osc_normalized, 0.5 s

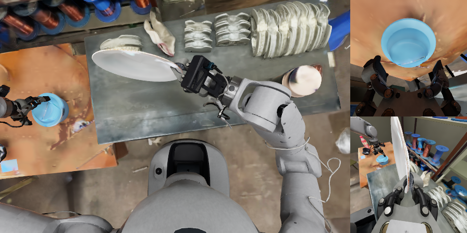R 438 41 370, 44 88 -18, 90 -44 6, 4. L 343 655 98, 1 -2 -100, 73 -68 2, 120. Camera 303 1 836, 1 8 -100, 0 -100 -8

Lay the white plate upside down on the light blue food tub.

[-0.001, 0.064, 0.003, -0.064, -0.175, 0.023, 1.00, 0.016, -0.071, 0.167, -0.121, -0.076, 0.007, -1.00]
